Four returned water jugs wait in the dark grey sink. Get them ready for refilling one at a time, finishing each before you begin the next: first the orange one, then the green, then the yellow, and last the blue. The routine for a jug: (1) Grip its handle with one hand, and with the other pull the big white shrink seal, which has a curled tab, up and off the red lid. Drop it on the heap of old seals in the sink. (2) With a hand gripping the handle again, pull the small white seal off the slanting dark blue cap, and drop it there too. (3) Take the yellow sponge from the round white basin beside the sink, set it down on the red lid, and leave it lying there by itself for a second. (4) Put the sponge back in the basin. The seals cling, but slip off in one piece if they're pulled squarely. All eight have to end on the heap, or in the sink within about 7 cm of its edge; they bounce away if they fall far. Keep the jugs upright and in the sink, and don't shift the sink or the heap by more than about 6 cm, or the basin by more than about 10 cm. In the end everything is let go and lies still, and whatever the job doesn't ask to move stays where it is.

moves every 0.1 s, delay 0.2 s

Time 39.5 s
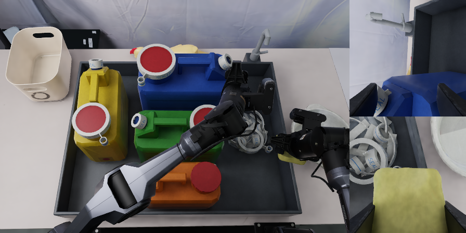C565 R583689311505597524597501476063 L543661350529560575506577436061

R466483483507490498500 L457491495493494496500
R467484483508490499500 L458491495493495496500
R468484484508490500500 L459491495494495495500
R469485484508489500500 L459491495495496495500
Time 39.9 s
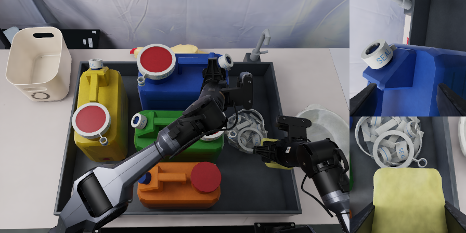C565 R571684306502595533599502488063 L528658348524565572511572431061

R470485485508489500500 L460491495495497495500
R471485486509489500500 L460491494496497495500
R471484488509489501500 L460492494496498496500
R471483490509489501500 L461492494497498496500
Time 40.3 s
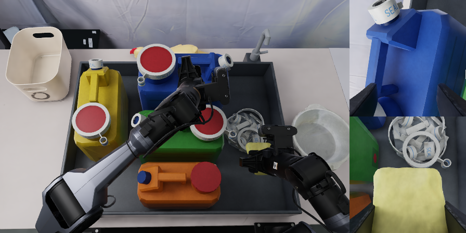C565 R559679302496591541600504502063 L513656347522570568518566427061

R471482491509489501500 L461492494497498496500
R470481493510489501500 L461492494497498495500
R469481493510490502500 L460493494497498495500
R468483494510490502500 L460493494497498495500
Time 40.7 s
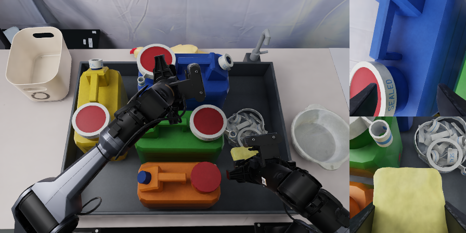C565 R550676298489588546599505514063 L501654345520572566522562425061

R468486494510490502500 L461493494498498495500
R467489495510489501500 L461493494498498495500
R465490495510489502500 L461494493498498495500
R464492496510489502500 L461494493498497495500
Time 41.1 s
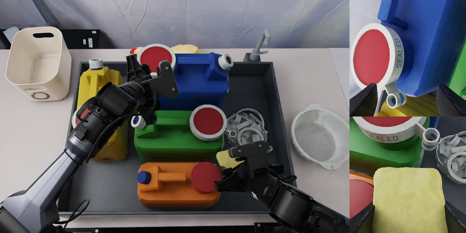C565 R538672294480582553596505528063 L484652343521575563528557423061

R466493496509490502500 L463495492499497496500
R475493498507492502500 L475497494499498497500
R481496499505494501500 L478499494
R484497499505495501500 L481500494499499498500
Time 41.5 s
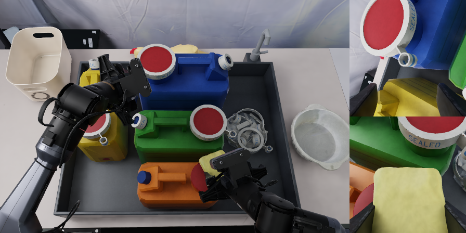C565 R528672292474578557592502539063 L471650341521575563533555423061

R485498499505495501500 L481499493499499498500
R487499499504496501500 L484499494499499498500
R491499500503497500500 L490500495
R495503501503498500500 L494500496
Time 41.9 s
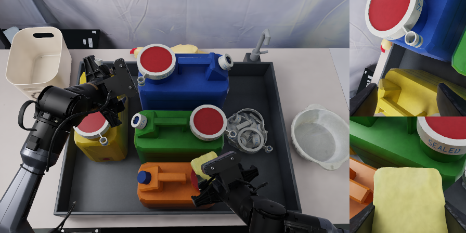C565 R523672291471576558590502543063 L464649340521575563536554424061

R497505501 L497501497
R497507501 L498500497499499498500
R497507501 L498501497
R497507501 L498500497
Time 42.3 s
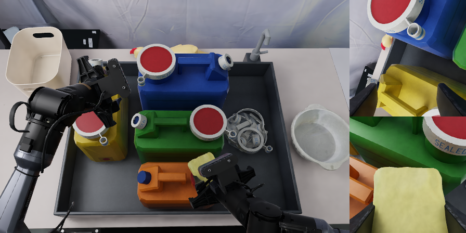C565 R522673291470575558590502544063 L462649340522575562536553423061

R497507501 L499500497
R497504501 L499500497
R497501501 L500500497
R498499501 L500501497
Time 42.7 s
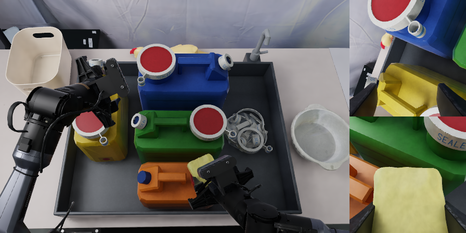C565 R522676291470575559590502544063 L461649340522575562537553423061

R498498501 L501501497
R498499501 L501500497
hold
hold
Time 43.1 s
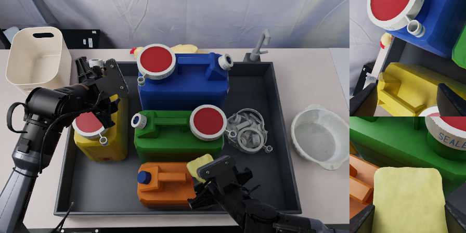C565 R521676291469575559590502545063 L461649339522575562537552423061

hold
hold
hold
R500500500500500499534
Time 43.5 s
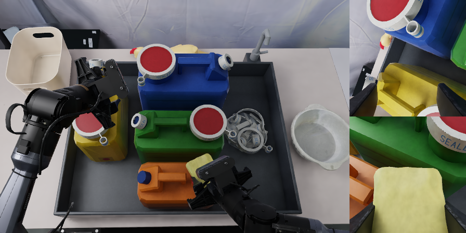C565 R521676291469574559589501545063 L461649339522575562537552423061

R500500500500500499534
R500499500500500500521
R501499500
hold
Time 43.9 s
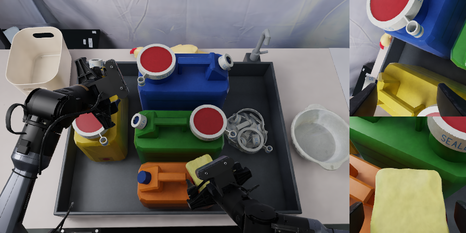C565 R521676291469574559589501545095 L461649339522575562537552423061

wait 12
R500500500500500500495
R500500500500500500495
R500500500500500500492
R500500500500500500492
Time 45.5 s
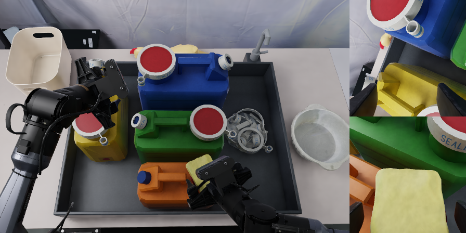C565 R521676291469574559589501545093 L461649339522575562538552423061

R500500500500500500492
R500500500500500500492
R500500500500500500492
R500500500500500500492
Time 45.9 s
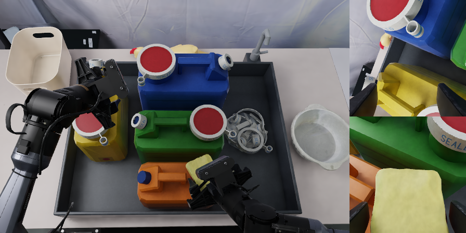C565 R521676291469574559589501545083 L461649339522575562538552423061

R500500500500500500492
R500500500500500500492
R500500500500500500492
R500500500500500500492
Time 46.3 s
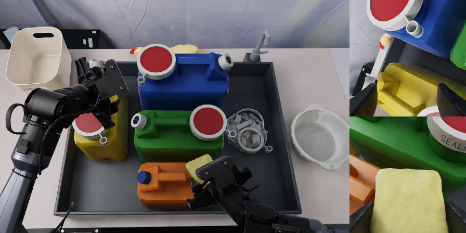C565 R521676291469574559589501545069 L461649339522575562538552423061

R500500500500500500492
R500500500500500500492
R500500500500500500492
R500500500500500500495
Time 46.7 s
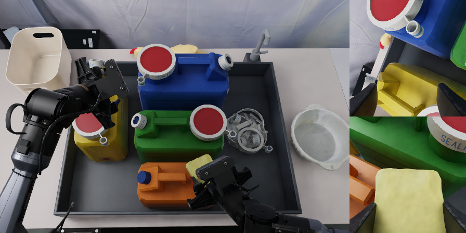C565 R521676291469574559589501545062 L461649339522575562538552423061

R500500500500500500506
R501491500 L500500500
R503482501 L501501500
R513479503497503499500 L505503498499502501500
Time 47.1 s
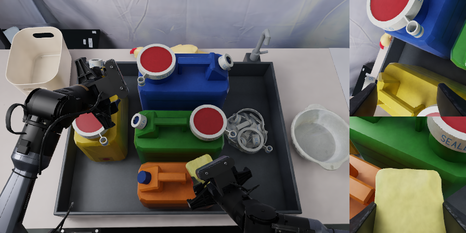C565 R521676291469574559589501545062 L461649339522575562538552423061

R523481505494506499500 L509504496499503501500
R534489507491510498500 L513505494498505501500
R540495507490512497500 L514507494498505501500
R542502507489512497500 L514508493498505502500
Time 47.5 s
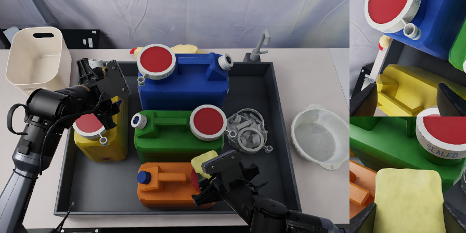C565 R525670292472576558591502542062 L463649338523575561536552423061

R542506507489512497500 L515509493497505502500
R541510507489512497500 L514509494497505502500
R539514507489512497500 L513509494497505502500
R538518508489512498500 L513510494497505502500
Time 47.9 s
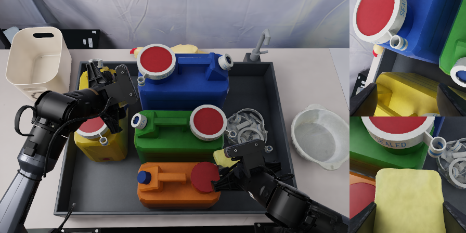C565 R537670295481582554596503529062 L467650336526576559532551420061

R537522508489512498500 L514512494496505503500
R536523509490512498500 L514513494496505503500
R535523510490511499500 L514513494496505503500
R533522513490511499500 L513514494496505503500
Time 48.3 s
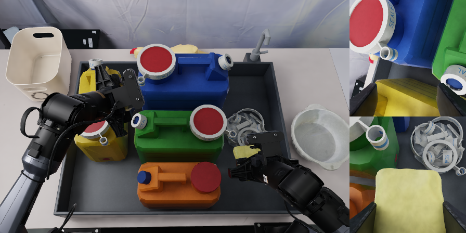C565 R552675299493589545599502512062 L472651334529577557528550418061

R532522515490511500500 L513514495496504503500
R532522516491511500500 L513514495496504503500
R533523516491510500500 L513514495496504503500
R533523516491510501500 L512514495496505503500
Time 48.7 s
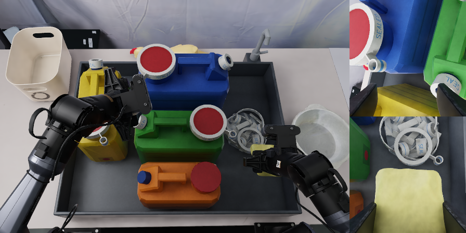C565 R565681302501593536600501497062 L477653332532578554523549416061

R533523516491510501500 L512514495496505504500
R533522516492510502500 L512514495496505504500
R534521516492510502500 L513514494496505504500
R536518516493509503500 L512513494496505504500
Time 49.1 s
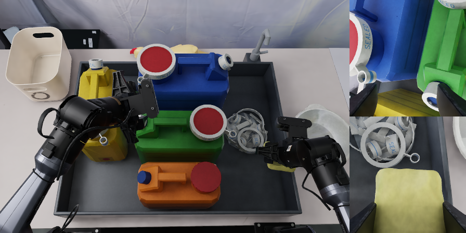C565 R577689307506597524599498484062 L481654330533579552519548414061

R537515517494509503500 L513513494497505503500
R537512518495510503500 L513513495497505503500
R538511518495510503500 L513513495497505503500
R540508517495510504500 L514513495497505503500
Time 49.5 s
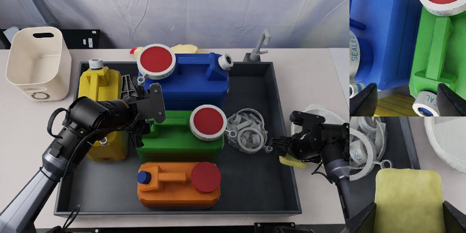C565 R587694310506599514597497475062 L484656328535580549515546413061

R541507516495510504500 L515513494497505503500
R540507514494510505500 L516513494497506503500
R539509512493511506500 L516513494497506503500
R535517510492510506500 L516513495497506503500
